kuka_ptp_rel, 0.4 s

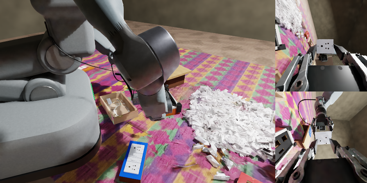R joints -32 41 -64 82 -64 4 54, 329 -3 270, 30 95 6, -17 -1 99, 43. L joints 63 -46 16 -81 -92 23 52, 330 20 269, 31 -95 6, -18 0 98, 58. Camera -5 -793 663, 28 81 -51, 95 -32 0

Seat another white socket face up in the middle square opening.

R: PTP_REL {A1 -0.34, A2 -1.71, A3 -0.18, A4 -0.29, A5 -0.48, A6 0.36, A7 2.00}
R: GRIP(43.6)
L: PTP_REL {A1 0.01, A2 -0.05, A3 0.05, A4 -0.09, A5 0.05, A6 0.00, A7 -0.02}
L: GRIP(15.9)
